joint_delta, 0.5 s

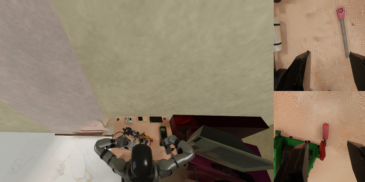R joints -78 -81 94 -16 -62 -44 24, 216 -211 58, 13 4 -99, -32 95 -1, 44. L joints -89 75 -103 -41 -27 38 -31, 193 102 66, 3 -28 -96, -93 35 -13, 44. Camera -55 50 1145, 64 0 -77, 2 -100 2

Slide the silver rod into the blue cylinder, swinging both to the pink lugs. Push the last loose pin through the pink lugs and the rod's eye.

R500501500500500500500501 L540465557477326624595501
